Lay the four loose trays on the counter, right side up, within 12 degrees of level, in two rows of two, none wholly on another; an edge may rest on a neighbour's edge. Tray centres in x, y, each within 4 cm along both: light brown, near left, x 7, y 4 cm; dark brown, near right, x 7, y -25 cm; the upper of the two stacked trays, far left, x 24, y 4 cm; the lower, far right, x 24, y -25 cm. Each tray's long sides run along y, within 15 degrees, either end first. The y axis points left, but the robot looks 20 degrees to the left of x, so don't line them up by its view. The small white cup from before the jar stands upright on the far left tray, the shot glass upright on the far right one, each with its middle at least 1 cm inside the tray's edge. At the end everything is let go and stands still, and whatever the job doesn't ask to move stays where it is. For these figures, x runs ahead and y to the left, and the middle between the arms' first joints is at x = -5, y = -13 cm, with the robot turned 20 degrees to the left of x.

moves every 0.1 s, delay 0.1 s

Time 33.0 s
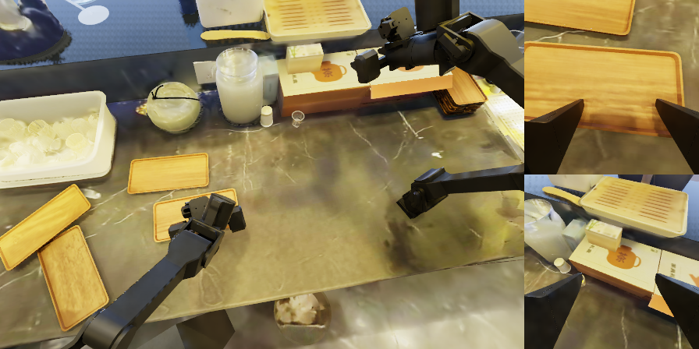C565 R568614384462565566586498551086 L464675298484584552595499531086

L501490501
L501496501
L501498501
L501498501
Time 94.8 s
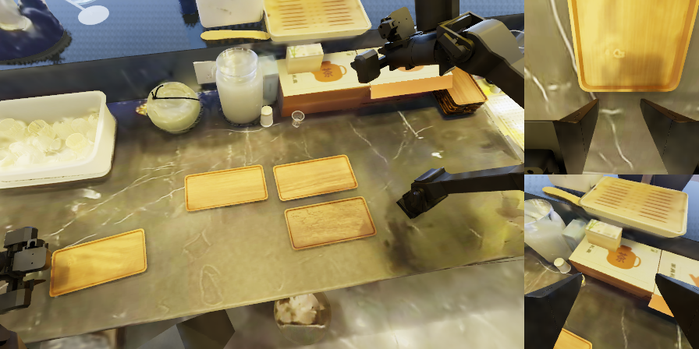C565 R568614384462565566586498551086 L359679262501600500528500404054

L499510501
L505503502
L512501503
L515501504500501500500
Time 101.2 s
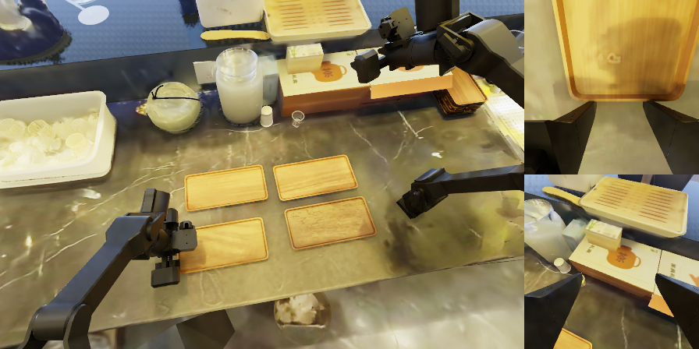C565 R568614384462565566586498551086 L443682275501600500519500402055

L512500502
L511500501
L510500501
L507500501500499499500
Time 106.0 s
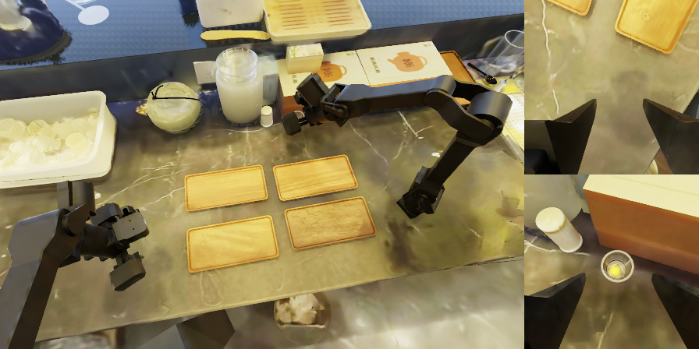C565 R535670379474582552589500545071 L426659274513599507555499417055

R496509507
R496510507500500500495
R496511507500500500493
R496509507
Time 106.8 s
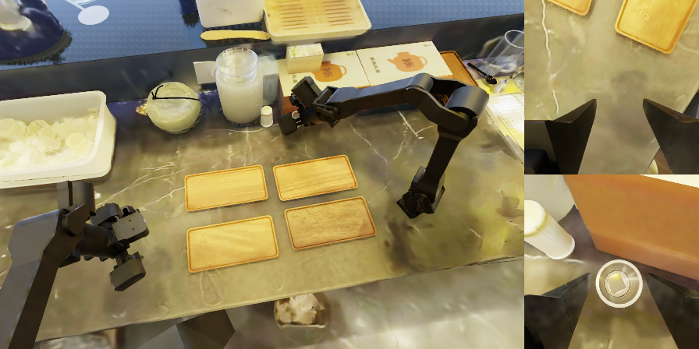C565 R532677384474582552589500545066 L426659274513599507555499417055

R500500500500499500490
R500500500500499500490
R500500500500500500490
R500500500500500500490
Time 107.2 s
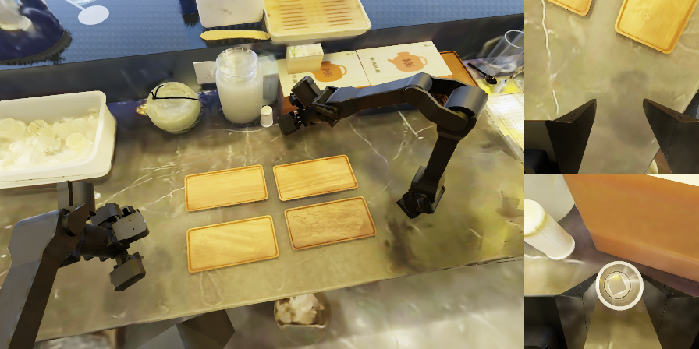C565 R532677384474582551589500545045 L426659274513599507555499417055

R500500500500500500490
R500499501500500500490
R500501500500500500492
R500500500500500500495
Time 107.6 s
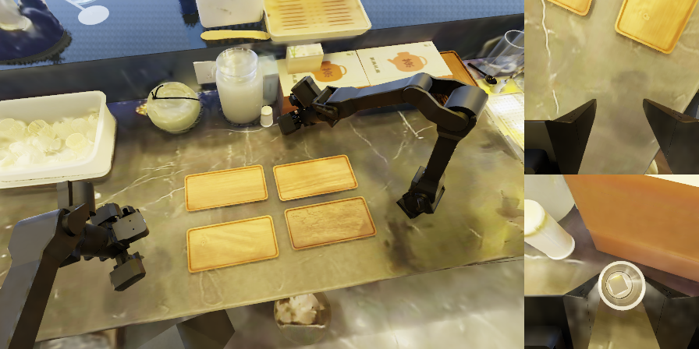C565 R532677384474582552589500545038 L426659274513599507555499417055

R500500500500500500493
R500500500500500500495
R500500500500500500495
R500494500500500500505
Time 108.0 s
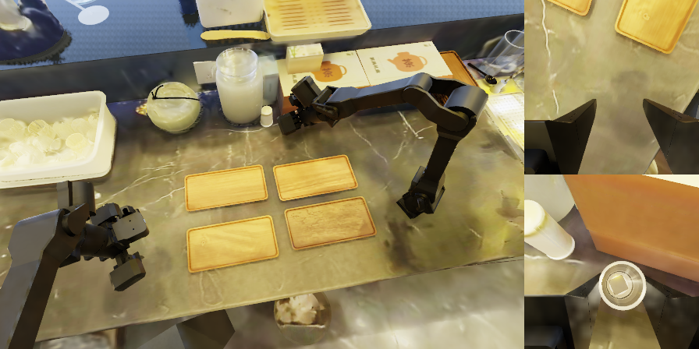C565 R532677384474582552589500545036 L426659274513599507555499417055

R500488500
R500484500
R500484500
R500484500
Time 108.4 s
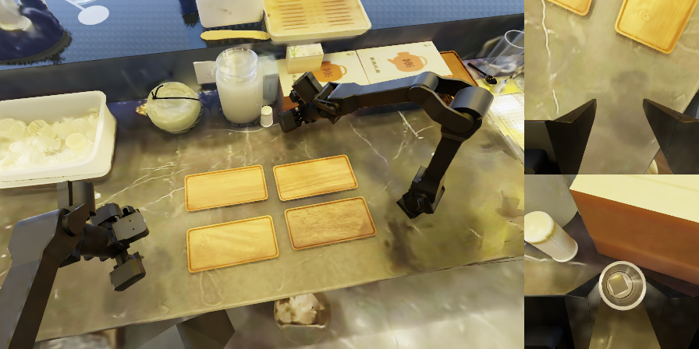C565 R532673384474582552589500545036 L426659274513599507555499417055

R500488500
R500494500
hold
hold
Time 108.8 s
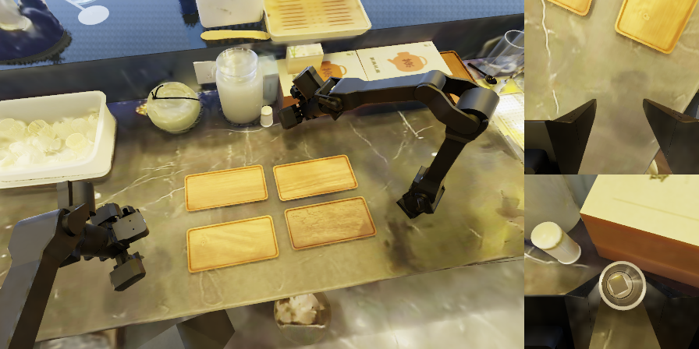C565 R532669384474582552589500545036 L426659274513599507555499417055

hold
R499498493500498500500
R498496475500492500500
R499495452500484500500
R501494433500477500500
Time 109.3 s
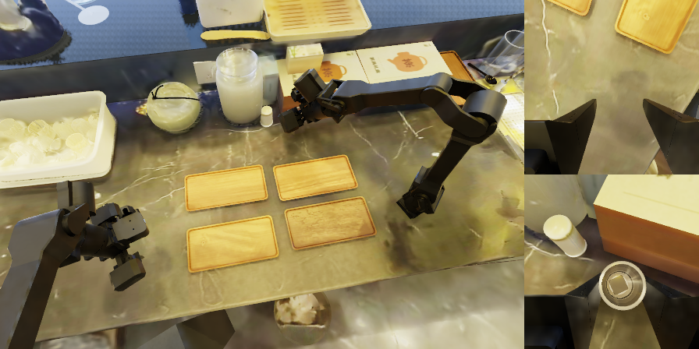C565 R532668381472581551587500548036 L426659274513599507555499417055

R508497422500473499500
R514500420500472499500
R520506424500472500500
R523509435500475500500
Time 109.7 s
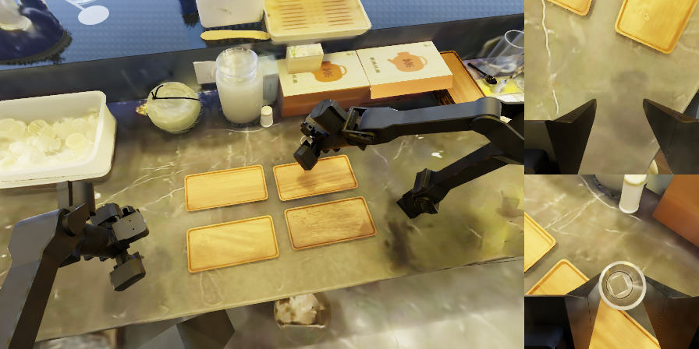C565 R536666348454582535561500579036 L426659274513599507555499417055

R521509451500480500500
R513506471501488500500
R506504489501495500500
R501501498
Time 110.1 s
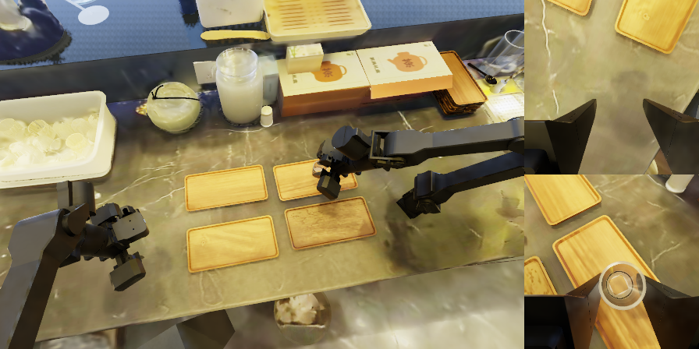C565 R543669331447582523540500591036 L426659274513599507555499417055

hold
hold
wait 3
R500506500
R500512500
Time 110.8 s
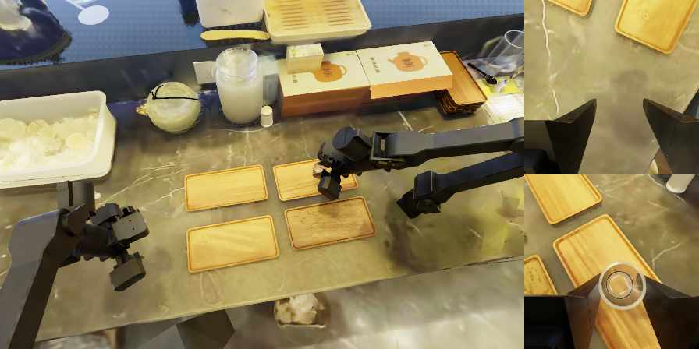C565 R543670331447581524540500592036 L426659274513599507555499417055

R500514500
R500510500
R500507500
R500503500500500500530
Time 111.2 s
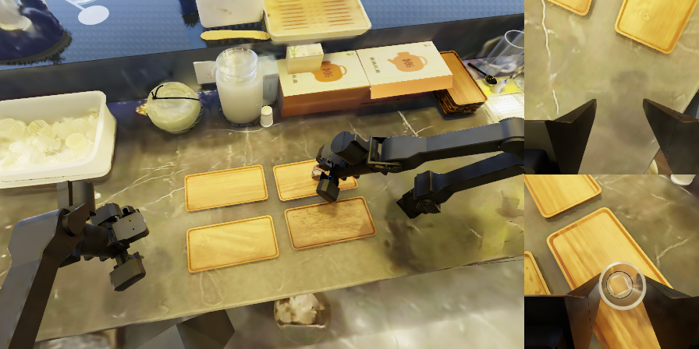C565 R543674331447581524540500592036 L426659274513599507555499417055

R500501500500500500530
R501501500500500500520
hold
hold
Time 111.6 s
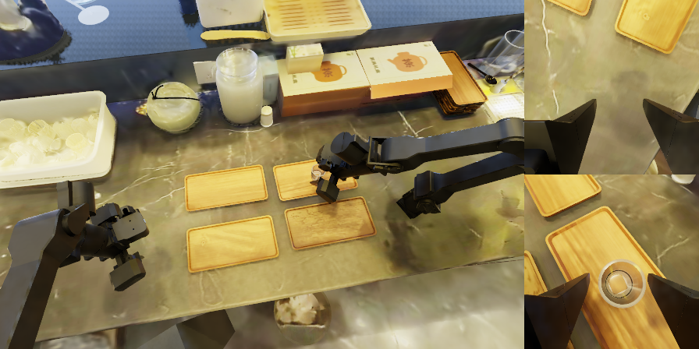C565 R543674331447581524540500592067 L426659274513599507555499417055

hold
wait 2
R502495499
R504489498
R506486498
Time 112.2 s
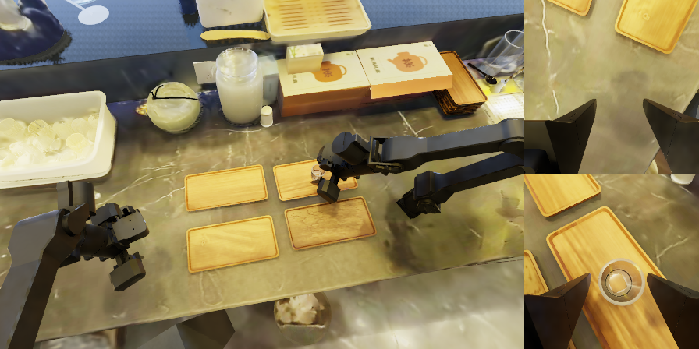C565 R543674331447581524540500592066 L426659274513599507555499417055

R506485498
R505485498
R505486497
R506486498
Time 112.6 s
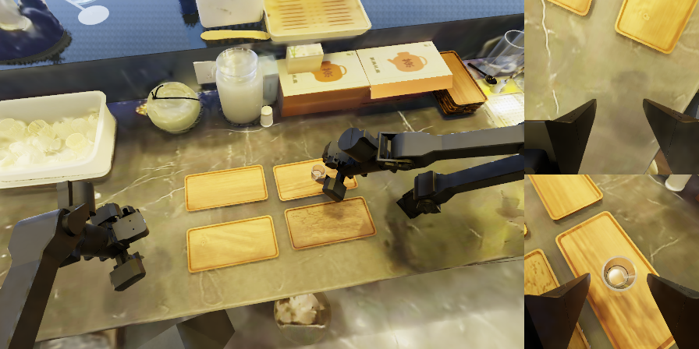C565 R546668330447581523540499592066 L426659274513599507555499417055

R505486498
R503491499
R501497500
hold
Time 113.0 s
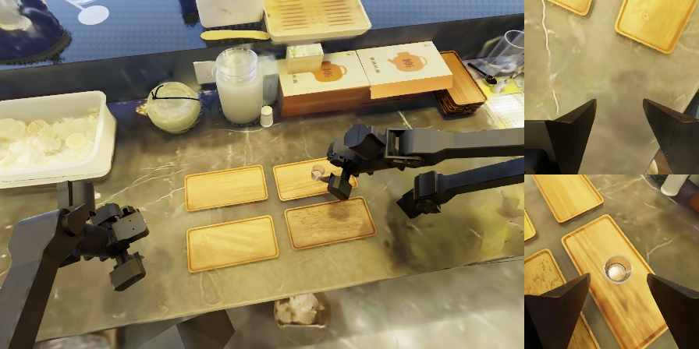C565 R548664329447581524540499592066 L426659274513599507555499417055

hold
R498500501
R494499505501501501500
R487498510502502503500
R480497515504504505500
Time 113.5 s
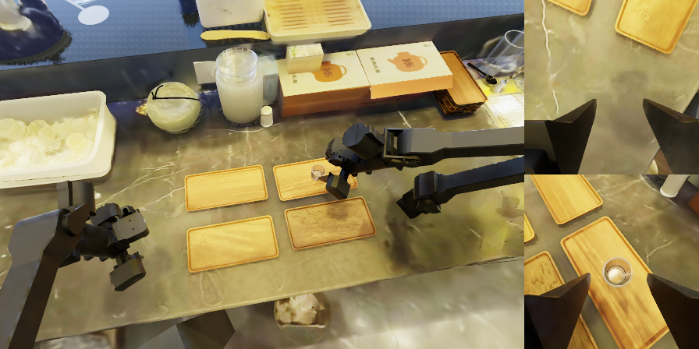C565 R546664330446581524541499591066 L426659274513599507555499417055

R475497520505505507500
R472497524506506508500
R470497528506507509500
R468497532507508510500
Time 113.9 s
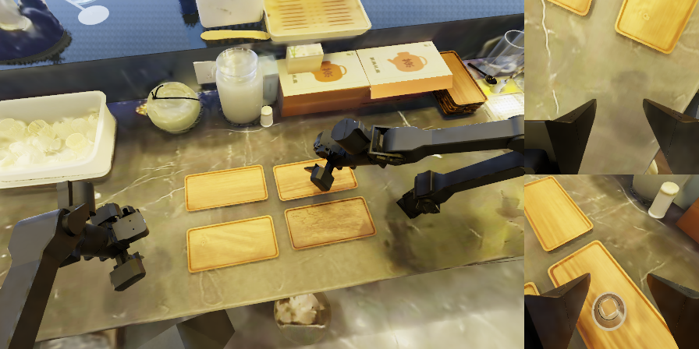C565 R536663338441573534547497588066 L426659274513599507555499417055

R469498534507509511500
R471500535508509511500
R472500536508509511500
R475502536508509511500
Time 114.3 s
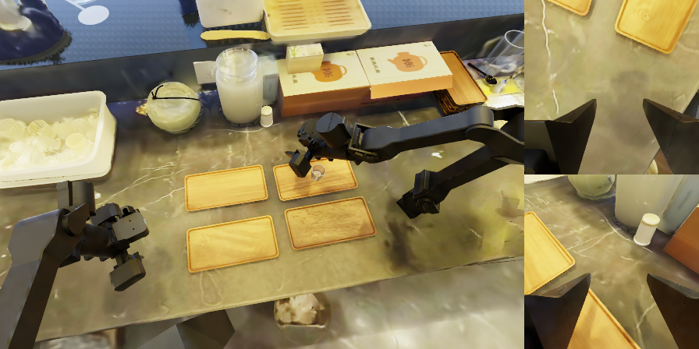C565 R525663350437562546556496583066 L426659274513599507555499417055

R480503535508510511500
R484503534507510510500
R487504532507509509500
R490505528506508509500
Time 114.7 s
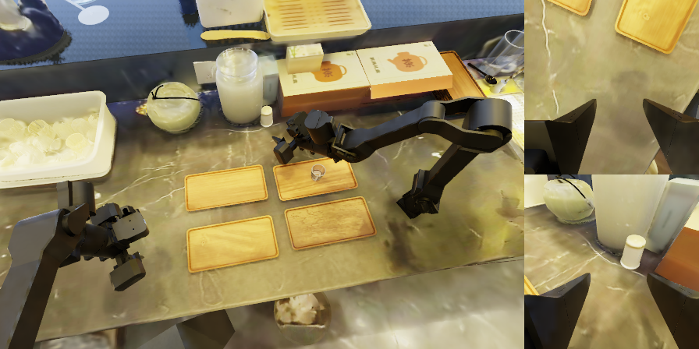C565 R516665365436545562568497573066 L426659274513599507555499417055

R494505525506508509500
R496505521505507508500
R498504517504505506500
R499503511503504504500
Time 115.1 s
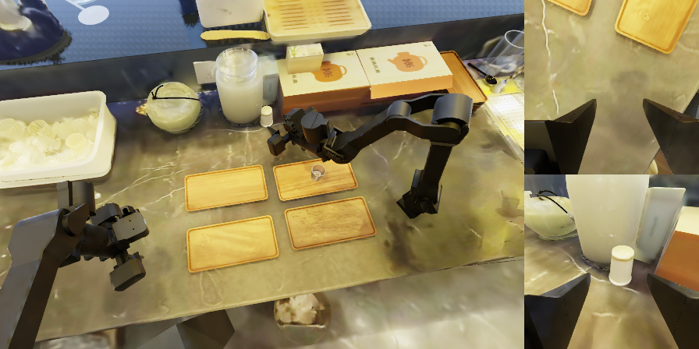C565 R513668375438533571575499566066 L426659274513599507555499417055

R500502507502503502500
R499500503
hold
hold
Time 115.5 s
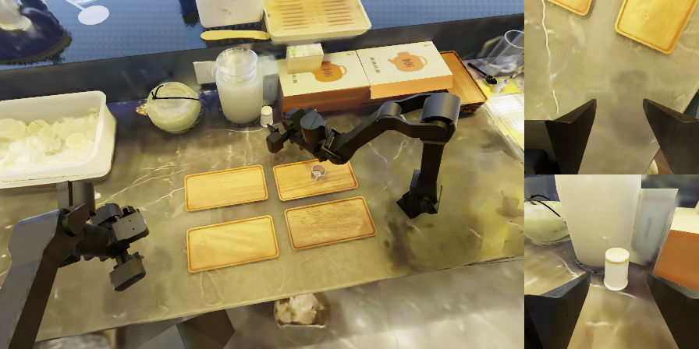C565 R513668377440530574578500563066 L426659274513599507555499417055

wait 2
R496502504500500500495
R493504509500500500495
R492504512500500500490
R491503512500500501490
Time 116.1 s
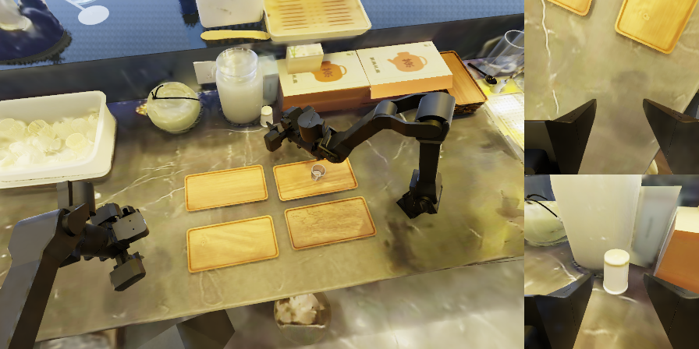C565 R512669380440530574578500563058 L426659274513599507555499417055

R494503508500501500495
R494503507
R493504509500501500496
R491504511
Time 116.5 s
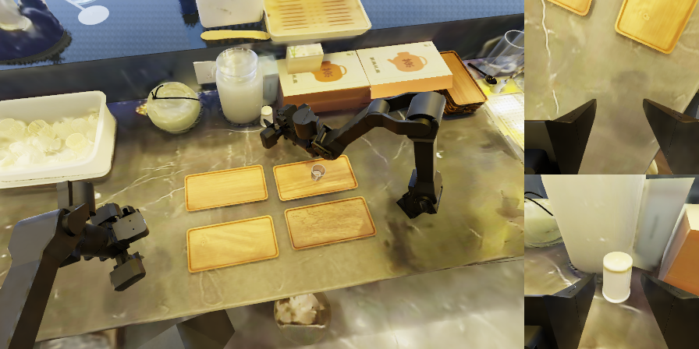C565 R509671383441530575578500562052 L426659274513599507555499417055

R492504510
R494503508500500500505
R497502504500500500490
R499501501500500500495
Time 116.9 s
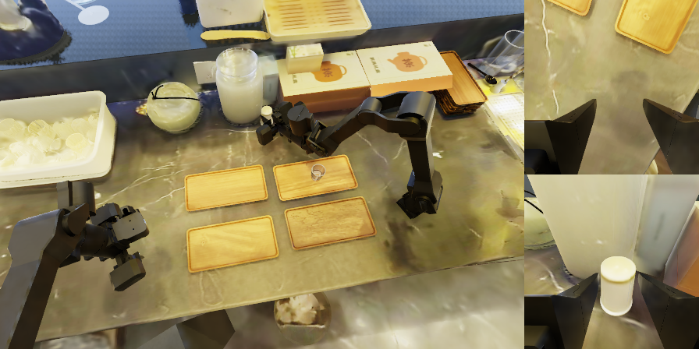C565 R506672387441530575579500561044 L426659274513599507555499417055

R499500500500500500490
R500499501500500500491
R500500500500500500495
R500501500500500500493
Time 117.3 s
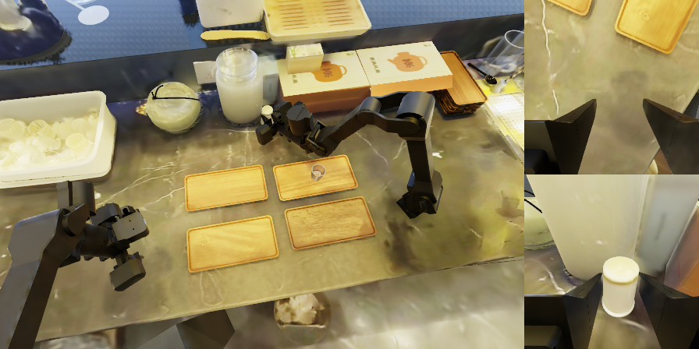C565 R506672387441530575579500562038 L426659274513599507555499417055

R500500500500500500495
R500500500500500500495
R503496497500500500505
R505491494
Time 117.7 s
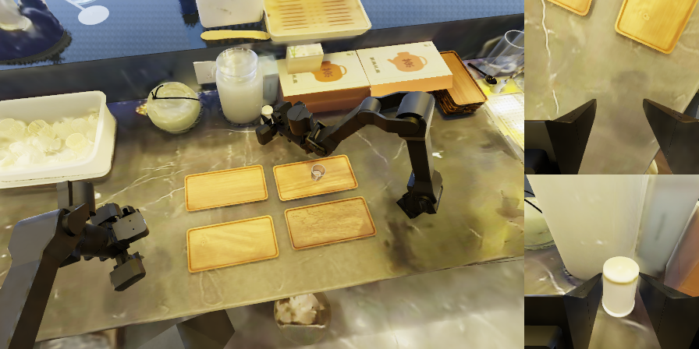C565 R506672387441530575579500562037 L426659274513599507555499417055

R506488493
R505487493
R506487493
R505487493
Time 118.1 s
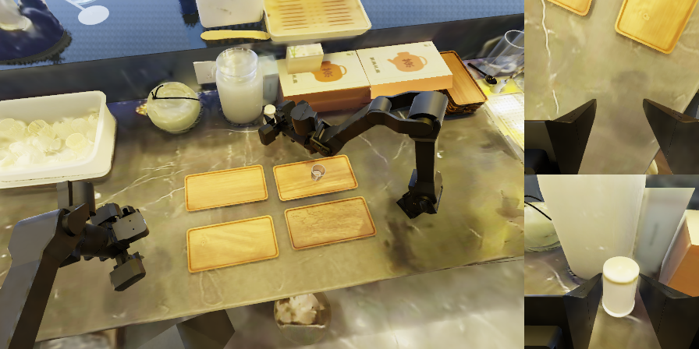C565 R508668384441530575579500562037 L426659274513599507555499417055

R505489495
R502494497
R501498500
hold
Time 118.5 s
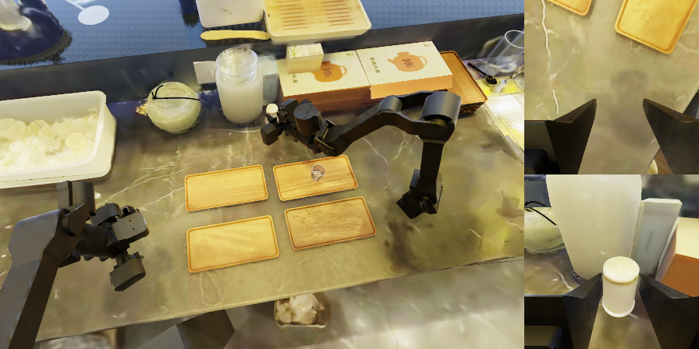C565 R510665382441530575579500562037 L426659274513599507555499417055

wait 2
R489499489500496500500
R463498460500484500500
R435499422500470500500
R424499391500461500500
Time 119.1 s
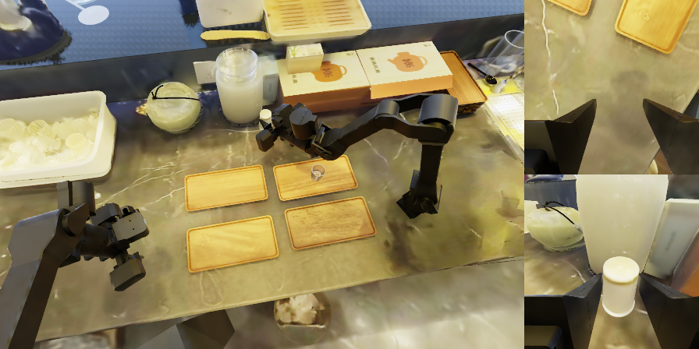C565 R500665372431530566570500572037 L426659274513599507555499417055

R431499377501459500500
R451499387501464500500
R473498423500476500500
R490500468500491500500
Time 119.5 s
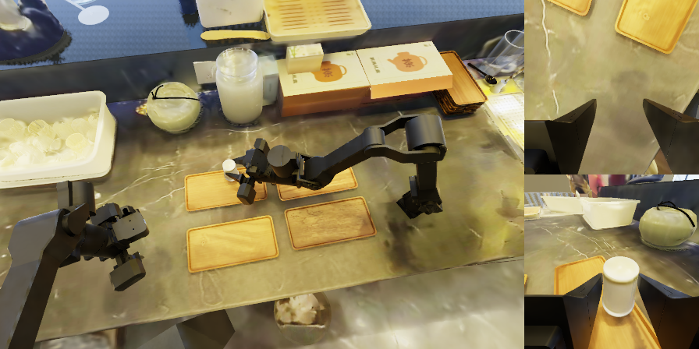C565 R477664327407530523524500597037 L426659274513599507555499417055

R498500495
hold
hold
hold
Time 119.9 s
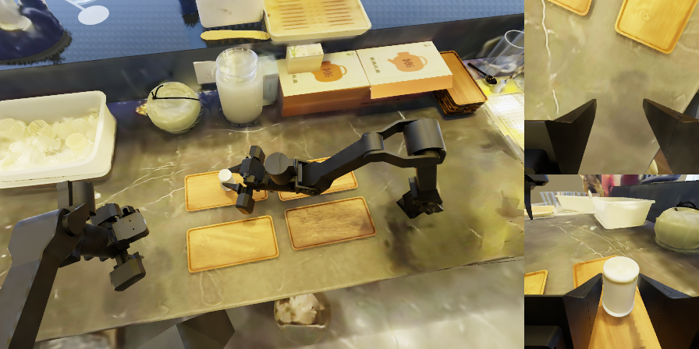C565 R475665323407530519520500598037 L426659274513599507555499417055

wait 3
R499505500
R500512501
R500514499
R500511499
R500508500
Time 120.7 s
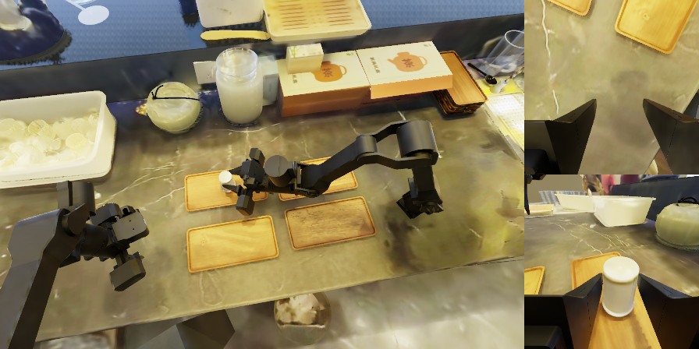C565 R475668323407530519520500598037 L426659274513599507555499417055

R500503500500500500527
R500501500500500500527
R501502500500500499517
hold
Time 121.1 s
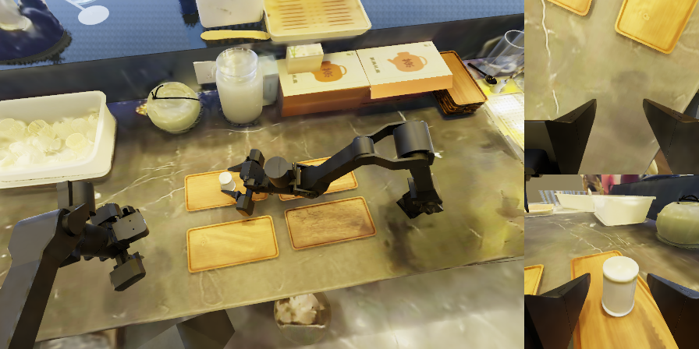C565 R475669323406530519520500598066 L426659274513599507555499417055

hold
hold
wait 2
R505497499
R509492498
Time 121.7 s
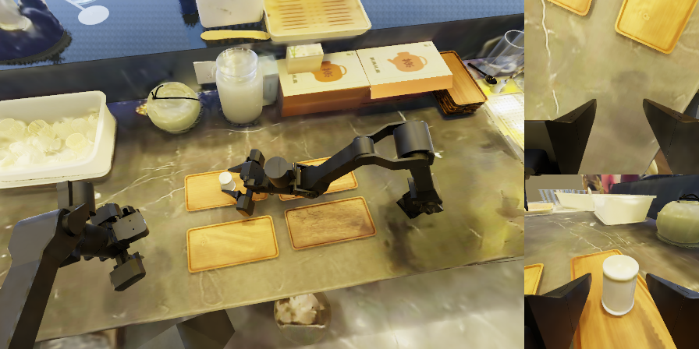C565 R476669323407530519520500598064 L426659274513599507555499417055

R512492498
R512492497
R512492498
R512491498
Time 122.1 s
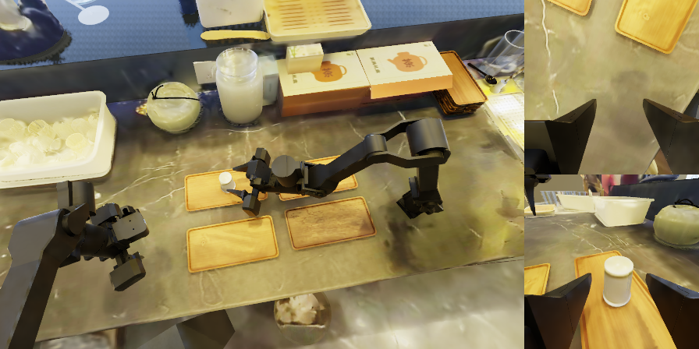C565 R480666322407530519520500598064 L426659274513599507555499417055

R512492498
R511492498
R506497499
R502500499
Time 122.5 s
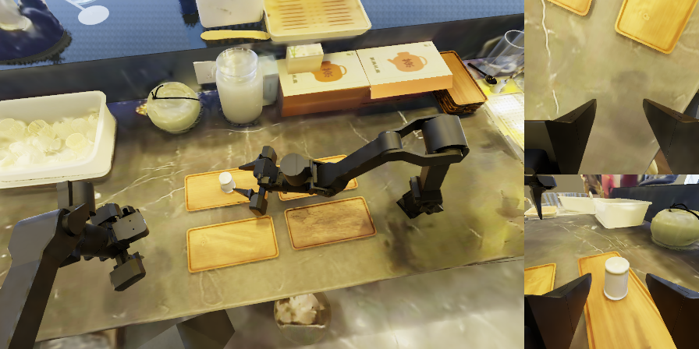C565 R484663321407530519520500598064 L426659274513599507555499417055

hold
hold
R503498506
R511492522500504500500
R522484543500509499500
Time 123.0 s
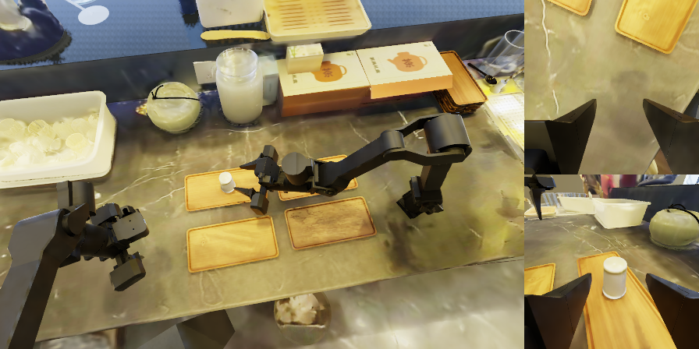C565 R485662322407530520521500598064 L426659274513599507555499417055

R535477558500512499500
R548474567500515499500
R560474568500517499500
R568476564499517499500
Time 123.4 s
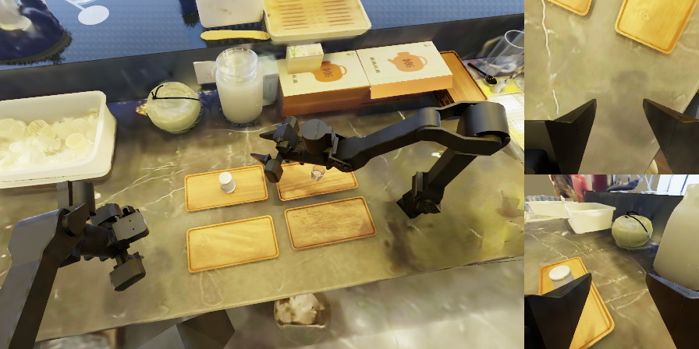C565 R501652347412531537539500592064 L426659274513599507555499417055

R571481555499517498500
R568485543499516498500
R559490531500514499500
R546495521500510500500
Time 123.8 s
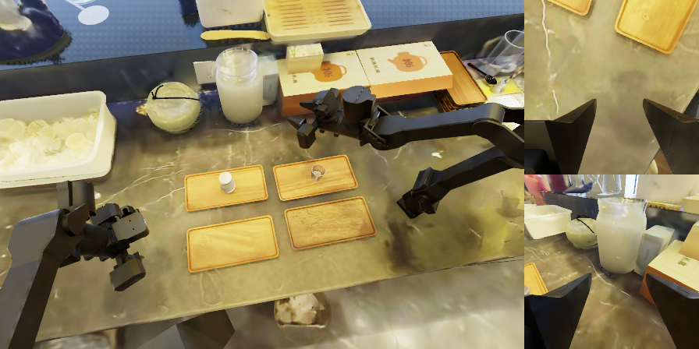C565 R525645366423533554558500582064 L426659274513599507555499417055

R528497511500506500500
R511499504
hold
hold
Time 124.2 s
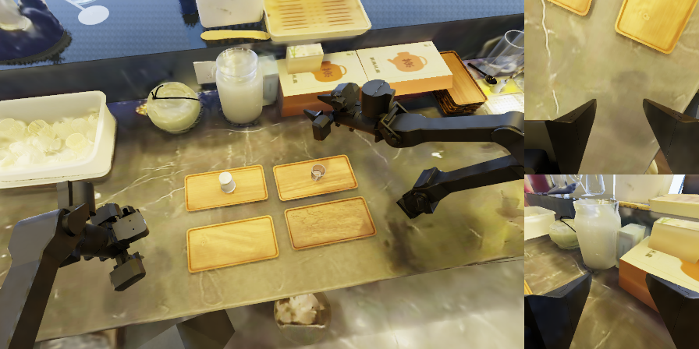C565 R538644372428533561565501576064 L426659274513599507555499417055

hold
hold
hold
hold
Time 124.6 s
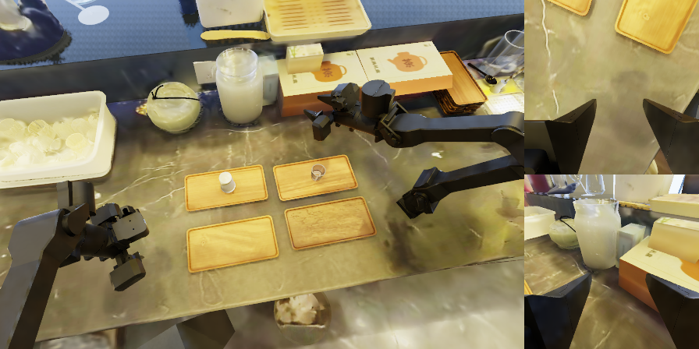C565 R538644372428533562565501576064 L426659274513599507555499417055

hold
hold
hold
hold
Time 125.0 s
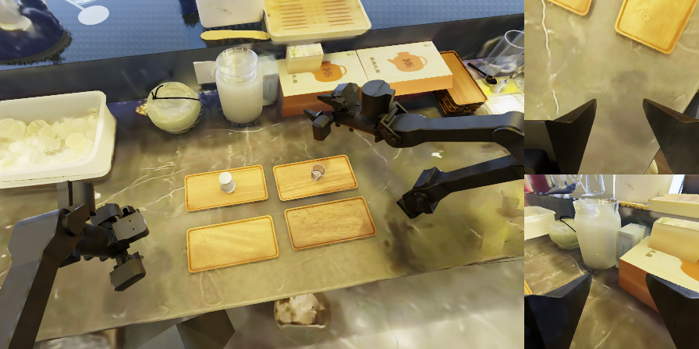C565 R538644372428533562565501576064 L426659274513599507555499417055

hold
hold
hold
hold
